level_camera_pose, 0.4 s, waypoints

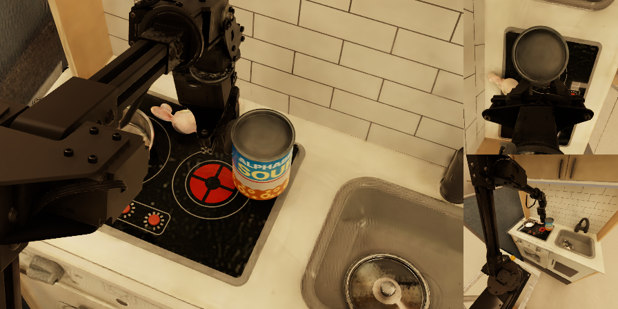R -10 536 395, 7 100 -1, -25 1 -97, 24. Camera 629, 0 82 57, 100 0 0
R497634349507600499475501403024

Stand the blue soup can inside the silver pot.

R460627360507600499475501403020
